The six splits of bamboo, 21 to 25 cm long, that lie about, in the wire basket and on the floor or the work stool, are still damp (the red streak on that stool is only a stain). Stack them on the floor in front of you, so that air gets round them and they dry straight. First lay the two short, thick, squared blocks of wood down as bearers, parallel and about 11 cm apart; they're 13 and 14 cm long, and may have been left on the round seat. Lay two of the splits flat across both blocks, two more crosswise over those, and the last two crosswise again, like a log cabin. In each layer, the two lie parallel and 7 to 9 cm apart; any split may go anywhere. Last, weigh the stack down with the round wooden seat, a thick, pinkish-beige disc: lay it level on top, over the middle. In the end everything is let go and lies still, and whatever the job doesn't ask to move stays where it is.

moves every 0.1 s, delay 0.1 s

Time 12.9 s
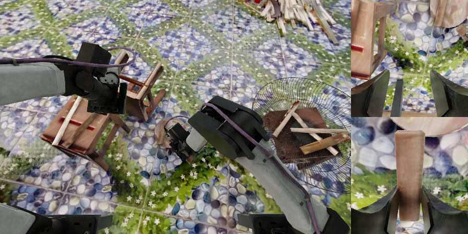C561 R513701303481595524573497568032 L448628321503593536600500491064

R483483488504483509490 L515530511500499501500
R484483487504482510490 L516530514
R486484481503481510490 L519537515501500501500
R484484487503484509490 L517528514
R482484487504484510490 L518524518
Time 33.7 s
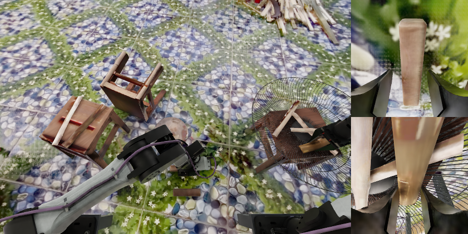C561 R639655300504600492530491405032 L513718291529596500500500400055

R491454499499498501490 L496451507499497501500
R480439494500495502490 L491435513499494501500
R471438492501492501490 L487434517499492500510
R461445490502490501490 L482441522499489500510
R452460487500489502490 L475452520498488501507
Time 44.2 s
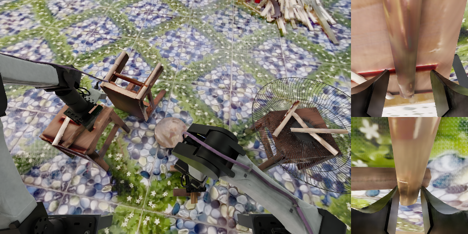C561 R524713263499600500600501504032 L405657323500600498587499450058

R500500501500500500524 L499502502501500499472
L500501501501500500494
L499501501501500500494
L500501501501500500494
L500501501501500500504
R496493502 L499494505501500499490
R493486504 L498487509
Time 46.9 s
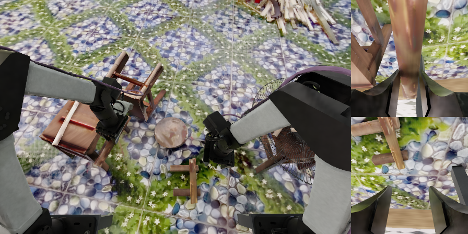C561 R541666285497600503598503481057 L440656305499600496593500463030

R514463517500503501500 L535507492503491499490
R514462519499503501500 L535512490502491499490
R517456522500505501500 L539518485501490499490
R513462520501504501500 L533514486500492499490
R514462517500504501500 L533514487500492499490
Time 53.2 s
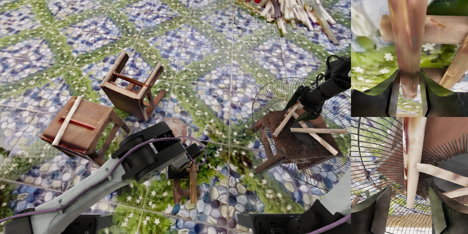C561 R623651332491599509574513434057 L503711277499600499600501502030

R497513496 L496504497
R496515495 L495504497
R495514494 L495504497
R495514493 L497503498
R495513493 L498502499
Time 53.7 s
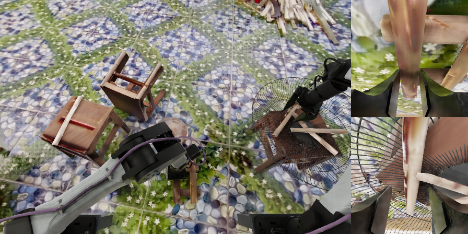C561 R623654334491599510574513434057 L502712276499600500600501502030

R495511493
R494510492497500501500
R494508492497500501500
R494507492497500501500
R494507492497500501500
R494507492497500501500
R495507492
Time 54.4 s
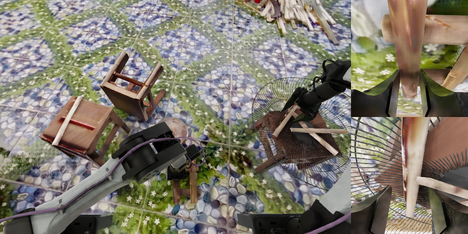C561 R623656333491599510574513434057 L502712276499600500600501502030

R497505494
R499502498
hold
hold
R501500499500501499460 L500500500500500500528
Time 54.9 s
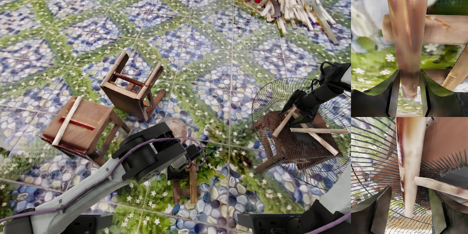C561 R622657332490599508574513434057 L502712276499600500600501502030

R501500499500501499460 L500500500500500500528
R500500500500500500469 L500500500500500500521
R501498501500500500491
R501498501500500500492
R501498501500500500492
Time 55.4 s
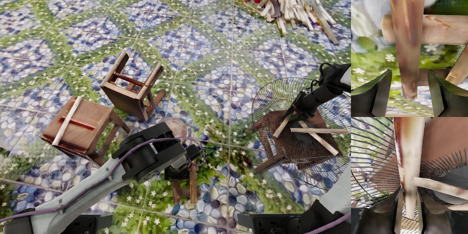C561 R622658331491599508573512433020 L502712276499600500600501502057

R501498501
R497491508500500500481 L504493502
R493485515 L508486504
R494476514 L507477504
R492471508 L507467504
R485460494498495500490 L498450510
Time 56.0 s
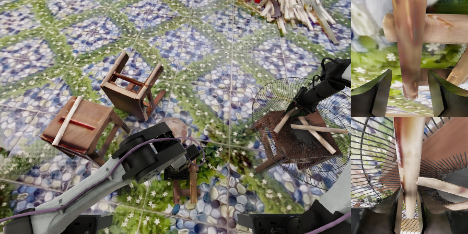C561 R622654335492599510573513433020 L501712275498600499600502502057

R481446488498490500490 L495433518501501498500
R474442485500486498490 L492431525502502496500
R470444483502482497490 L488439531503502495500
R467455479502481497490 L481449528502503496500
R476470481500485498490 L485464519501504498500
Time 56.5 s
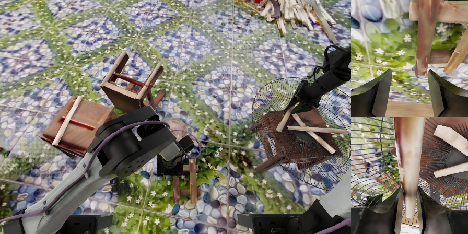C561 R614642332491599508580512441020 L493695278497600498600503502057

R478476481500485498490 L485465519502505498500
R477477481501484497490 L485462521502505497500
R471475477502481496490 L478456524502504497500
R477475487504484496490 L485461524503503497500
R479476490505484496490 L484463524503504497500
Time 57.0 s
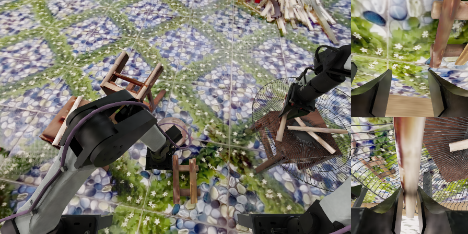C561 R603637323489599503589511455020 L483686283497600497600503501057

R479479490506484496490 L480463521502505498500
R474481483504482496490 L472460521501505498500
R479482489505485496490 L478464520502504498500
R479482492506485496490 L478464520502504498500
R478484490506484496490 L477464519502505498500
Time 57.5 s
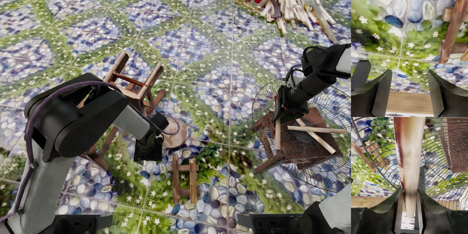C561 R593633316490599502595510472020 L473677289498600498600502500057

R473484484506482496490 L471460519501505499500
R478484489506485497490 L477465519502504499500
R479486490506485497490 L476465519502505499500
R478490490506485497490 L473465517501506499500
R472492484505483496490 L467463517501505499500
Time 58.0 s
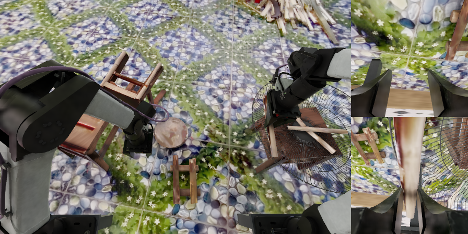C561 R583630310491600502599509488020 L464669294499600498600501498057

R478491489505486497490 L473467516501504499500
R479493491506486497490 L473467516501505499500
R479497490506485497490 L471468515501506499500
R473500484506483497490 L466465519501505499500
R478498490506485498490 L472467519503504499500
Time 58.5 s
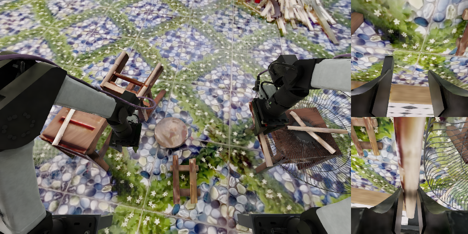C561 R572632303493600500600507506020 L451662298499600497600501496057

R480500492507486498490 L473467521503505499500
R480504494507486498490 L472467524503506499500
R475508489506483498490 L467465528504506499500
R479504493506486499490 L472467527505504499500
R481507495507486499490 L471467526505505499500
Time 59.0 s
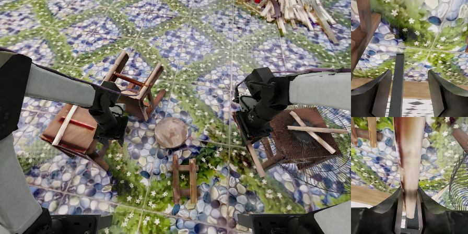C561 R561636295495600499597506525020 L439657303499600495600501495057

R481511495507486499490 L469468526504506499500
R476516491506483499490 L463467529504505499500
R481512495505486500490 L468470525504504499500
R483516496505487500490 L468472523504505499500
R483522494504486499490 L467473521503506500500
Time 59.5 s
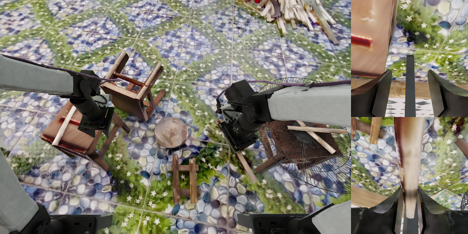C561 R553641291495600501591504540020 L426652310500600497600500494057

R479528489503483498490 L461472525503505500500
R484522492503485499490 L468476522503504500500
R484521495504486499490 L467480519501505500500
R483522496505486500490 L466484515499506500500
R479527492504483499490 L460484517499505500500
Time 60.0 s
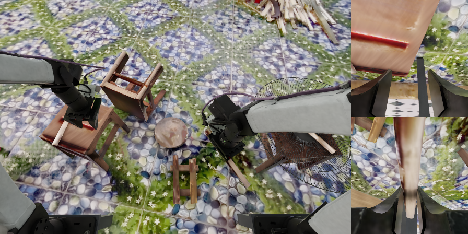C561 R546650286496600500584503555020 L414646318500600500600500491057

R484521493503486499490 L466486513499504500500
R485521495503486500490 L466486512499504500500
R483522495504485500490 L466487514499505500500
R479527491504482500490 L459487518499505500500
R483521493503485500490 L465488513499504500500
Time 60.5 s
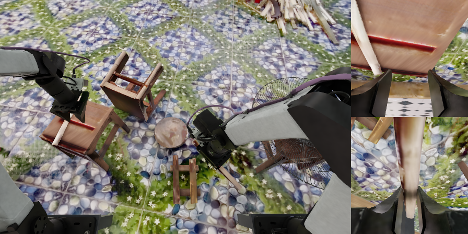C561 R539660282497600500573502568020 L401644324500600500599500489057

R482521495504485500490 L465491512499504500500
R479524496504484501490 L466494511498505499500
R475527494504482500490 L462497515499504499500
R470530494504480501490 L469502511499503500500
R467529497504480502490 L480505504499503499500
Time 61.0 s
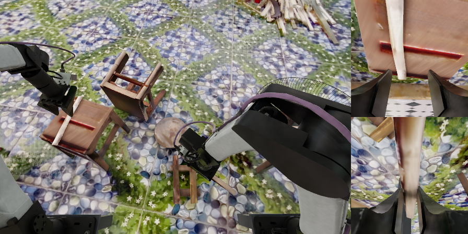C561 R533671274500600498558502581020 L387645331500600500599500487057

R468528498504481503490 L490507501498504499500
R470529497504481502490 L494502503499503500500
R471530495504481502490 L495496505
R472530495503481502490 L495491505
R473531495503480502490 L495490506
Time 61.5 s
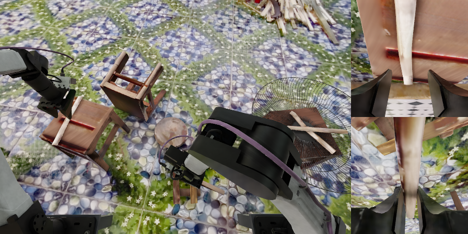C561 R523684270501600498539502592020 L384649330501600497599499486057

R474533496503480502490 L495490506
R475532496503481502490 L494490506
R479531497502481502490 L495492504
R483528499502483501490 L497494501
R486524501502484501490 L498497498
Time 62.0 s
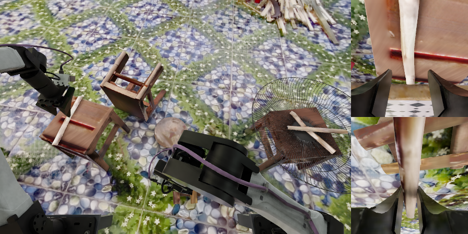C561 R516698266501600498518502598020 L384648332500600499599500485057

R488520501502486501490 L498497499
R490516500502488501490 L498497500
R492510502502491502490 L498498501
R493508503502493502490 L499498502
R494507503502494501490 L499498502
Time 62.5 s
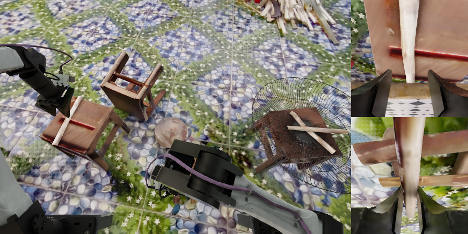C561 R514706265501600498507502600020 L383647331501600498599499485057

R494509503502494501490 L500498501
R495509502502494501490
R495509502502494501490
R495509502502495501490
R494506503502495501490
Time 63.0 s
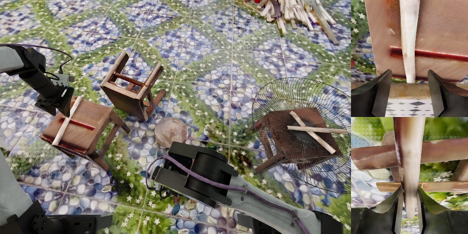C561 R514709265501600498504502600020 L383647331501600498599499485057

R494503503502496501490
R494501503502496501490
R494500503502496501490
R496500502502496501490
R496500502502496501490
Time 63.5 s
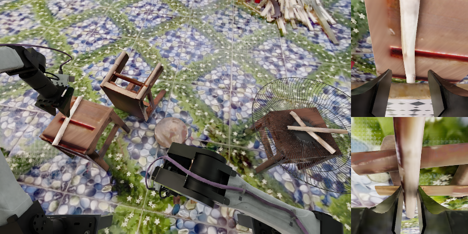C561 R513710265501600498503502600020 L383647331501600498599499485057

R496500502501497501490
R498500501
hold
hold
hold
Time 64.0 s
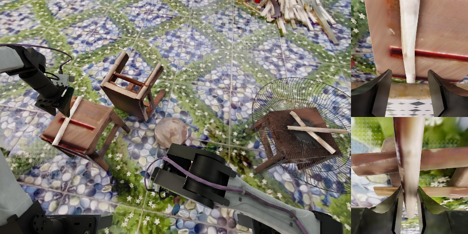C561 R512710265500600499499501600020 L383647331501600498599499485057

hold
R500502500 L499506501
R500504500 L499513502
R500504500 L498518502501499500500
R500502500 L499522502
L499525500
L499524499
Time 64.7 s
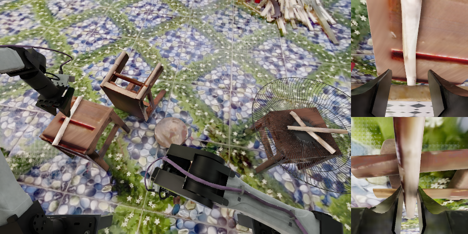C561 R512711266500600499499501600020 L383648332500600500599500485057

L500526497
L500528495497499499500
L501531494497499499500
L501530493496499498500
L501531492496499498500
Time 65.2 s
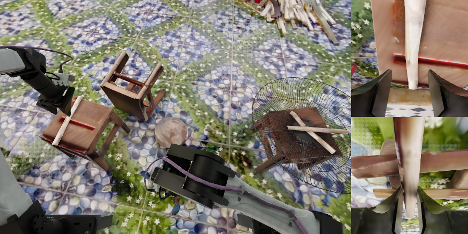C561 R512711266500600499499501600020 L382649334499600503599502485057

L501532493496499498500
L501529493496499498500
L502528492496499498500
L502526492496499498500
L502526492496499498500
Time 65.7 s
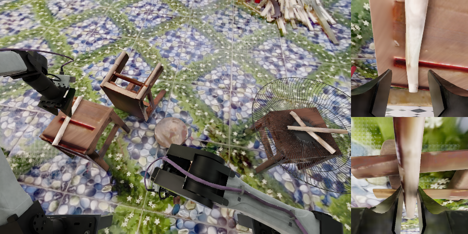C561 R512711266500600499499501600020 L382651334499600503599502485057

L502525492495499498500
L502525492495499498500
L502522493496499498500
L501512497
L499502502
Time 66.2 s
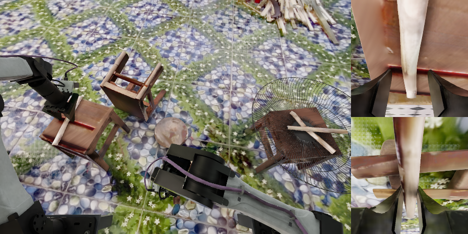C561 R512711266500600499499501600020 L383657331501600499599499485057

L499500503
L499500503
R501500500500500500526 L499500503
R501500500500500500526 L500500503
R497493502500500500523 L499500503501500500460
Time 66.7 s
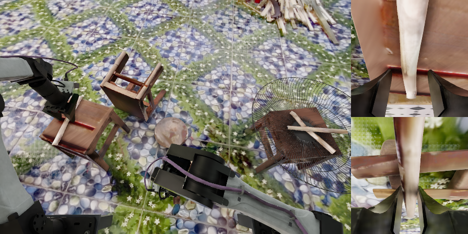C561 R512711266500600499499501600033 L383658331501600498599499485057

R493486504 L499500503501500500460
R493477504 L497493507501500500460
R493467504 L496486510501500501479
R497452506501505500500 L496476510500500500479
R506443506500510500500 L498469504499500500479
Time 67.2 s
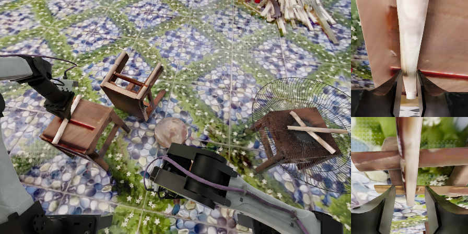C561 R511707266500600499499501600045 L382656334500600501599500485022

R516441507500517499509 L513459493497503499490
R523444509500524499509 L526450485497507499490
R525453508500525498505 L539451483498510500490
R524460506499523498500 L547454485500513500490
R521464504499520498500 L551464488501515501490
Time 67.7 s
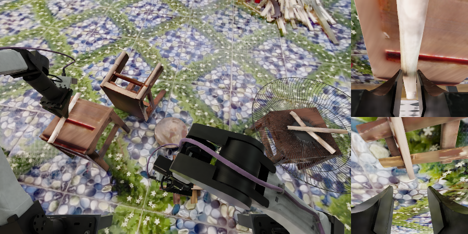C561 R516688269498600500520500598053 L387648330501600498598498482022

R517472502499515498500 L539476490501512501490
R517472502500515498500 L535484491502511501490
R518471502500516499500 L534486494504512501490
R522467503500518498500 L540486493505513501490
R518472504500515499500 L534483499506512501490
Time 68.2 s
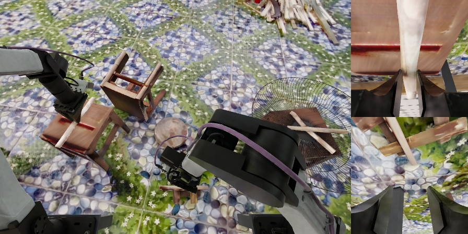C561 R522679271499600500538500593053 L402646323502600493595496469022

R517472504500515499500 L536484500507512501490
R520472502499515498500 L536487499507512501490
R524469502499517498500 L541489494506513501490
R519473502500515498500 L535488498506511501490
R520473501500515498500 L535489499506511500490
